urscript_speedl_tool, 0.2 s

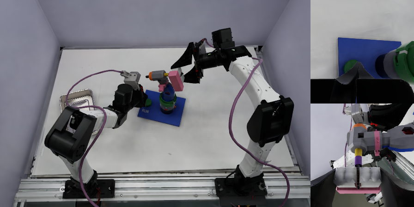R 89 679 524, -92 39 8, 36 91 -22, 70. L -40 887 547, 46 40 79, 87 -39 -31, 0. Camera 969, 0 87 50, 100 -1 0

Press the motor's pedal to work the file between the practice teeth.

speedl(in_tool([-0.011, -0.003, 0.003, 0.00, -0.01, -0.01]), a=5) # right
rq_move(169) # right
speedl(in_tool([0.006, -0.001, -0.013, 0.02, 0.00, 0.00]), a=5) # left
rq_move(255) # left
